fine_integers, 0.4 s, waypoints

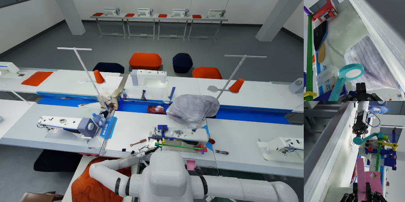R 115 -276 149, 58 78 -24, 10 23 97, 14. L 317 21 71, 41 -91 0, 45 21 -87, 0. Camera -42 72 1210, 64 0 -77, -1 -100 -1
11496,-27577,14934,6246,21018,16094,1385,31720,2063,7111,901,18566,-16525,0

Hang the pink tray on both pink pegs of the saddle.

19039,-14245,20116,5620,19437,18520,0,31701,2044,7106,892,18570,-16520,0
